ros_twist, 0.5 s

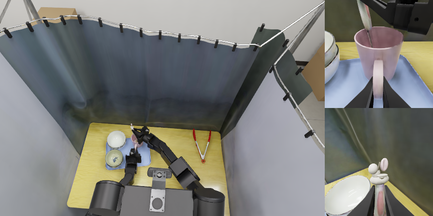R 498 199 156, 50 86 0, 85 -50 -15, 14. L 406 183 59, 97 -1 -26, -1 -100 0, 11. Camera -137 -8 1357, 57 2 -82, 7 -100 2

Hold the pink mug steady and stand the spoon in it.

right_twist: {linear: {x: 0.002, y: -0.003, z: 0.000}, angular: {x: 0.00, y: 0.00, z: 0.00}}
right_gripper: {position: 0.036}
left_twist: {linear: {x: 0.000, y: 0.000, z: 0.000}, angular: {x: 0.00, y: 0.00, z: 0.00}}
left_gripper: {position: 0.000}
